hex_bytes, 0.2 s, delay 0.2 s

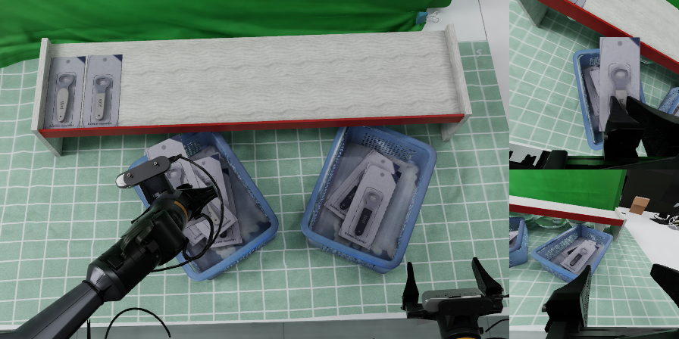R 317 884 151, 2 39 92, 99 -16 4, 100. L -128 869 272, 1 87 50, 91 -21 35, 20. Camera 1024, 0 94 35, 100 0 0

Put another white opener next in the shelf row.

8008008008008008000008068087FC7FA7FC7FDDA3
